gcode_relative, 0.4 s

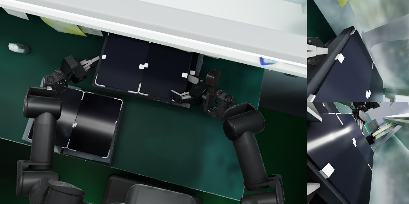R 513 27 182, 32 89 -33, 81 -44 -40, 107. L 533 358 168, 76 -53 -39, -62 -76 -18, 0. Camera 137 24 1300, 24 6 -97, 25 -97 0

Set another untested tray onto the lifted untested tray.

T1 G91 G1 X-91.0 Y57.3 Z7.1 A0.2 B0.3 C0.2 S106.6
T2 G91 G1 X-89.0 Y56.4 Z5.9 A-2.1 B1.7 C3.6 S0.0
